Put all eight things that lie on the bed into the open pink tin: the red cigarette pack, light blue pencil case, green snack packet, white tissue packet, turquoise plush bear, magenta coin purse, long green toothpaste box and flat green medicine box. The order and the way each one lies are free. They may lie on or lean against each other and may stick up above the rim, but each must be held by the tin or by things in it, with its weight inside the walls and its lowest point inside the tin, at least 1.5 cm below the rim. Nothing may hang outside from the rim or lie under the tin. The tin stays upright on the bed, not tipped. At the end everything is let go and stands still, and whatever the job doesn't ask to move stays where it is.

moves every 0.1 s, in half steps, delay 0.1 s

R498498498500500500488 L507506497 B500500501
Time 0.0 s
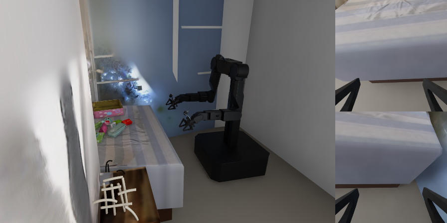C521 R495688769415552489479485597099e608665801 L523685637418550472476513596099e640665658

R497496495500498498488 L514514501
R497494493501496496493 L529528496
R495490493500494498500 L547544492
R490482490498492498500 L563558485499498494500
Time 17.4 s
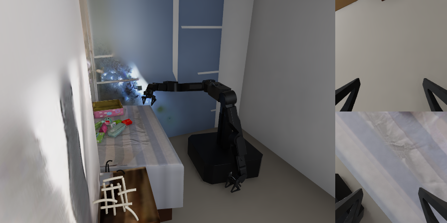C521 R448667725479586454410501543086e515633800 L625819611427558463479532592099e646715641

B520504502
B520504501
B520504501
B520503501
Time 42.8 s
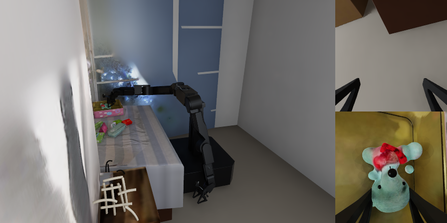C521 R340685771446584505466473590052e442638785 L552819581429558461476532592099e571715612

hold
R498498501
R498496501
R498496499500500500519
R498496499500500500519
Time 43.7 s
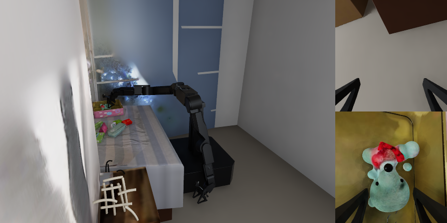C521 R340686771447585505466473590069e442638785 L552819581429558461476532592099e571715612

R498496499
R498496499
R498496499
R498486499
R498476499
R497456497
R495434495
R498414483499496504500
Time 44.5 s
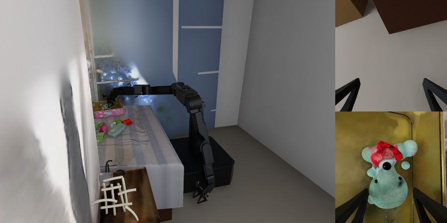C521 R341683772448585506466473590069e442637785 L552819581429558461476532592099e571715612

R506406469497490503500
R512420445495484503500
R518436439493484502500
R523452436494484500500
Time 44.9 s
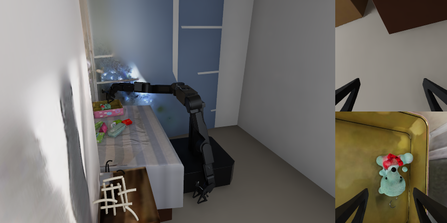C521 R342672766449586503461473588069e442632785 L552819581429558461476532592099e571715612

R524466430494482498500
R523474427494482498500
R524482424494482498500
R516486446496488501500
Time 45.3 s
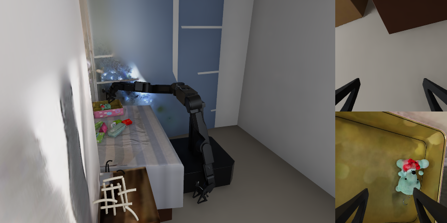C521 R347667752451587496450477584069e442632785 L552819581429558461476532592099e571715612

R518492439496486501500
R524500432495484497500
R530506417495480495500
R520510437497484495500
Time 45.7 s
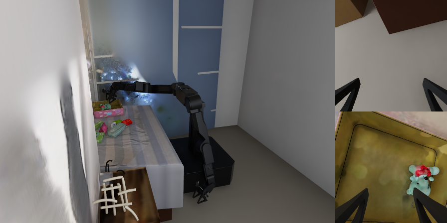C521 R350665742453587490443479580069e442632784 L552819581429558461476532592099e571715612

R522510440497484495500
R526510439495484495500
R531512421495480495500
R524510438497484495500
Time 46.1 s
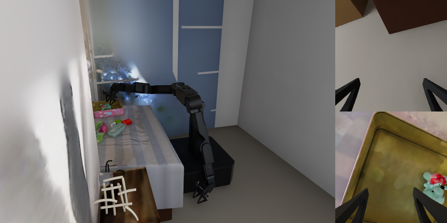C521 R354666731456589484436481575069e440633781 L552819581429558461476532592099e571715612

R524506438497484495500e492492481
R526508439498482493500e492488481
R528508433501480496500
R517488442496486499500
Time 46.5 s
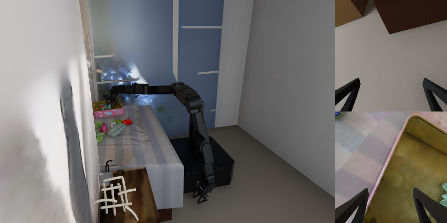C521 R358670722462590480429485568069e439634778 L552819581429558461476532592099e571715612

R520488439496484499500
R522492438499482498500
R528494425499480496500e489480464
R520492441499486498500e491476473
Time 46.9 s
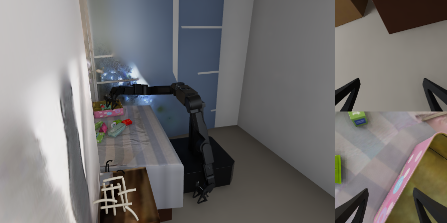C521 R363671708468591474421489560069e437634773 L552819581429558461476532592099e571715612

R515490450501488498500
R521494443499486496500
R525500428499482496500
R519498445499486498500
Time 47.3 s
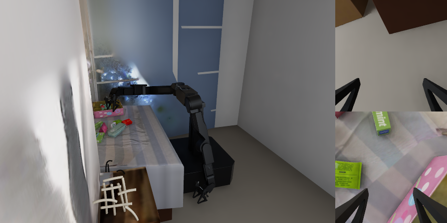C521 R366671699472592472416491553069e435632768 L552819581429558461476532592099e571715612

R517496451499488496500
R517498451500488494500e493476463
R521500435499484496500e492474450
R515494450502488501500
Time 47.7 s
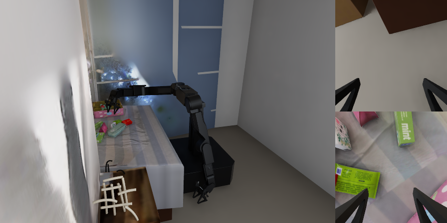C521 R371673686480593468410495543069e434631760 L552819581429558461476532592099e571715612

R515494452501490498500
R516498448499488496500
R520498433500486494500
R525496426501486496500
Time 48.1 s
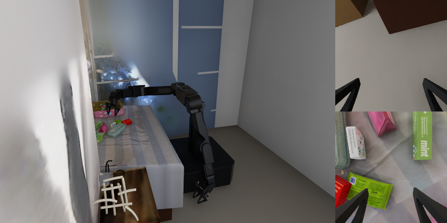C521 R375674675485593467406497534069e433630751 L552819581429558461476532592099e571715612

R520494437501488498500
R514494456501492498500e501476457
R502492476e502474469
R498490483502496501500
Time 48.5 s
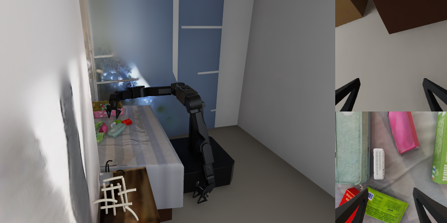C521 R380675663490594466404499526069e432629741 L552819581429558461476532592099e571715612

R503492480
R504494476500498500500
R507494479500496500500
R504494485
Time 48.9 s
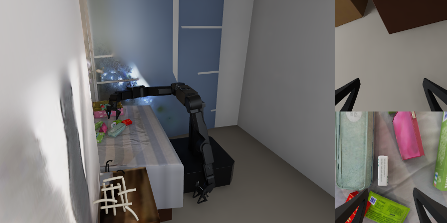C521 R381675659491594466403500523069e433627737 L552819581429558461476532592099e571715612

R500492492e504480486
R500494492500498500500e504478485
R498492491
R500490484500498500500
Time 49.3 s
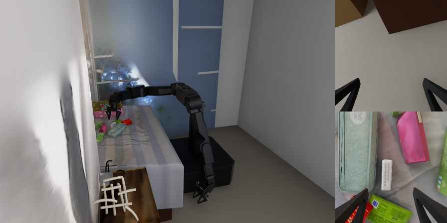C521 R382675657492594467402500522069e433625734 L552819581429558461476532592099e571715612

R503492488
R500490494
R496490501
R495490503
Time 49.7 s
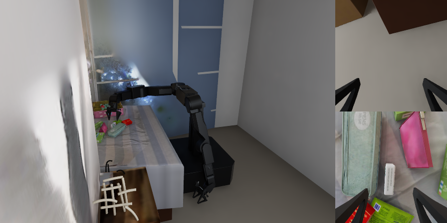C521 R382675655493594466402500521069e433625732 L552819581429558461476532592099e571715612

R498490501
R498490499
R500490500
R498490499
R498490499
R498490499
R498490499
R500490500
R500490500
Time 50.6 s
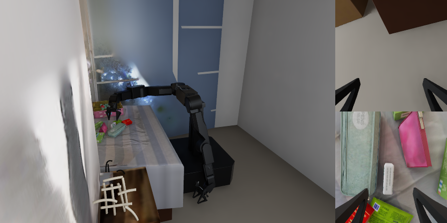C521 R382675655493594466402501521069e433625732 L552819581429558461476532592099e571715612

R498492499
R500494500
R500494500
R500494500
R500494500
R500494500
R500494500
R500494500
R500494500
R500494500
R500494500
hold
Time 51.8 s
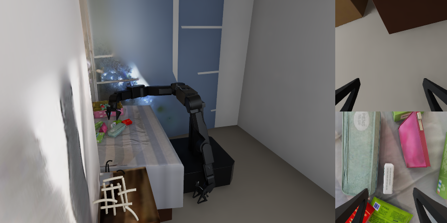C521 R382674655493594466402500521069e433624732 L552819581429558461476532592099e571715612

hold
hold
hold
R500508500500500500470
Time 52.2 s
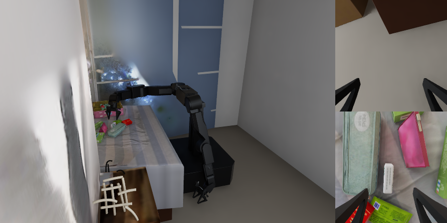C521 R382674655493594466402500521069e433624732 L552819581429558461476532592099e571715612

R501516498500502500470
R502532494500504500482
R503544490500504500500
R503544495
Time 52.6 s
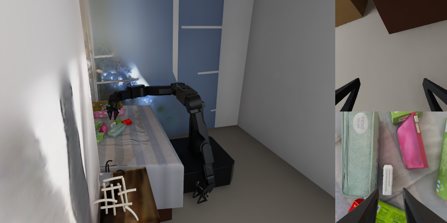C521 R381674655491593465403500523037e433624732 L552819581429558461476532592099e571715612

R508550494
R507546489
R505542489
R502538492
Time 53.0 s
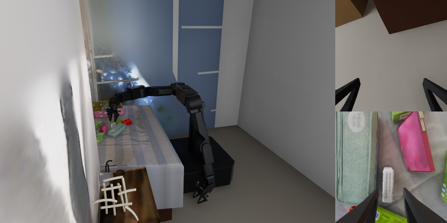C521 R382679653491593465403500523038e433626731 L552819581429558461476532592099e571715612

R499538498
R500532500
R502534499
R501536496
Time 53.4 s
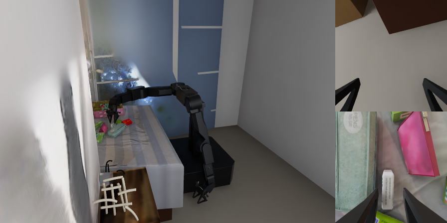C521 R381681652491593465403500524038e433627729 L552819581429558461476532592099e571715612

R503536497
R502532499
R502526501
R502522501
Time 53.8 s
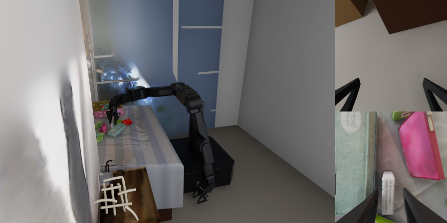C521 R381683652491593465403500524038e433628728 L552819581429558461476532592099e571715612

R502522501
R504522501
R504522501
R504522499
R502522501
R502522501
R504522501
R504522501
R504522501
R502522501
R502522501
R504522501
R504522499
R504522499
R504522501
R504522501
R504522501
R504522501
R504522501
R504522501
R502522501
R502522501
R504518499
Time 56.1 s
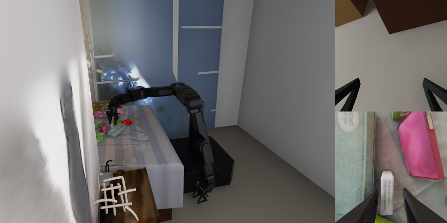C521 R381684652491594466403500524038e433628728 L552819581429558461476532592099e571715612

R502514499
R502514499
R502514499
R502514499
R502514499
R502512501
R500508500
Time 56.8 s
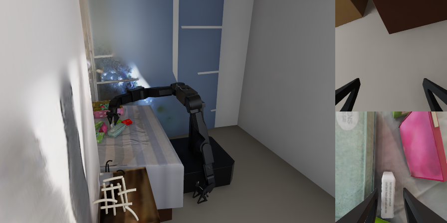C521 R381685652491594466403500524038e433629728 L552819581429558461476532592099e571715612

hold
hold
hold
hold
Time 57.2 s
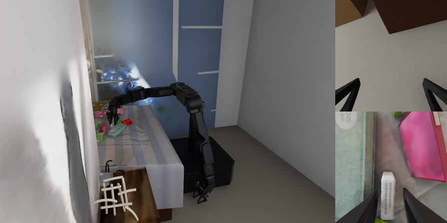C521 R381685652492594466403500524038e433629728 L552819581429558461476532592099e571715612

R502502501500502500462
R500502500500502500462
R502502501500500500476
R502502501500500500492
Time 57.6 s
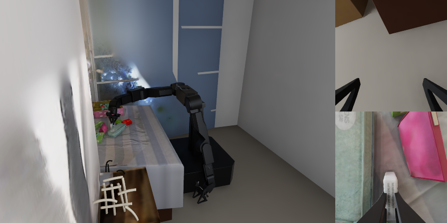C521 R381685652491594466403500525009e433629728 L552819581429558461476532592099e571715612

R502502501500498500492
R504502501500498500492
hold
R502492501
R502482501
R502458501
R500438500
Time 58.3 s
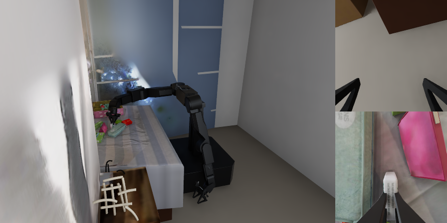C521 R381685653492594468403500525009e433629728 L552819581429558461476532592099e571715612

R497410512496504501492
R491390527495508503492
R485406550495510503492
R481428565495512503492
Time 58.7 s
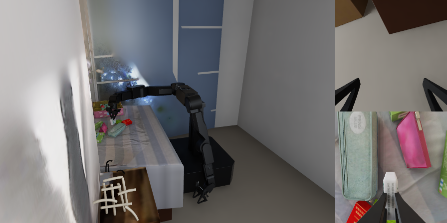C521 R381673655491595469404501528009e433624732 L552819581429558461476532592099e571715612

R486446571496512501492
R495458542496506501492
R495462542495506503492e504468547
R495466552495508503492e507468553
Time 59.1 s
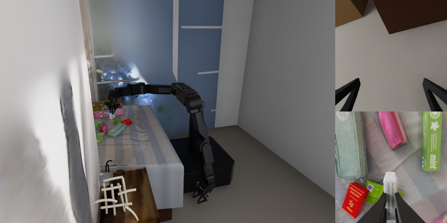C521 R378667667489594468407501536009e433621743 L552819581429558461476532592099e571715612

R486470579501510504492
R486476562499510502492
R492482556498510501492
R496480555498508501492
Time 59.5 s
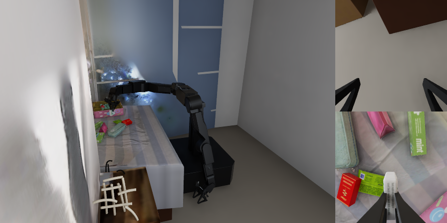C521 R375665679486594469410501543009e434618753 L552819581429558461476532592099e571715612

R492480572498510501492
R486478561498512501492e513474545
R490478555498510501492e514472541
R491478560501510504492
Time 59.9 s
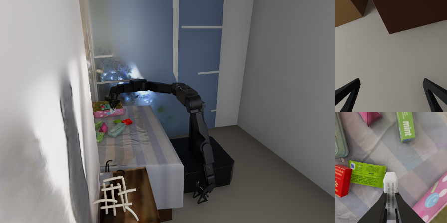C521 R374665690485594470413501549009e436617761 L552819581429558461476532592099e571715612

R492480572499514502492
R490486562499512502492
R489482557498510501492
R491480560498512501492
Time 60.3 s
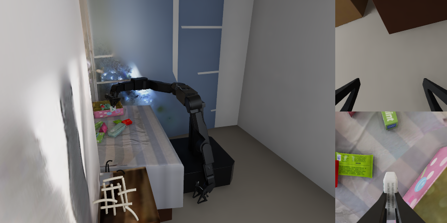C521 R371665702482594472417501556009e438615769 L552819581429558461476532592099e571715612

R489478574497514503492
R490478562499512504492
R491480560499512502492e518478534
R491482560499510502492e519478532
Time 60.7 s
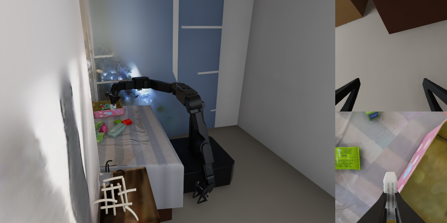C521 R369664713479594473422501563009e440615776 L552819581429558461476532592099e571715612

R489480574499514502492
R488482563497514503492
R490484562498512501492
R487482565498514501492
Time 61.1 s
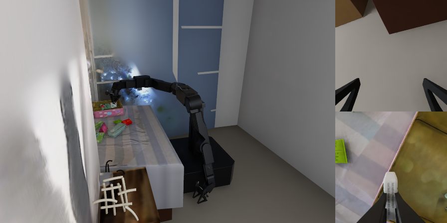C521 R367664724477594475427500569009e443613781 L552819581429558461476532592099e571715612

R484480578499516504492
R486480569499514504492
R486480569498514501492
R484480568499514502492
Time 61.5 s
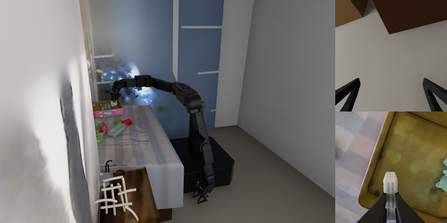C521 R366663735476594477433501574009e445614786 L552819581429558461476532592099e571715612

R481480582499518504492
R486482569499516504492
R486482569499514502492
R486482571499514502492e514484516
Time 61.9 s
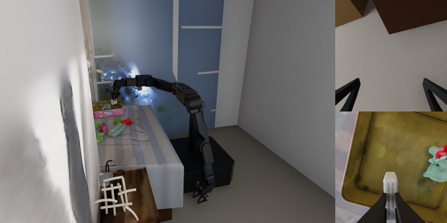C521 R363663746474594479439501580009e447614789 L552819581429558461476532592099e571715612

R482480584497518503492e516484517
R489478565497514503492
R489484567497514503492
R487490567498512501492
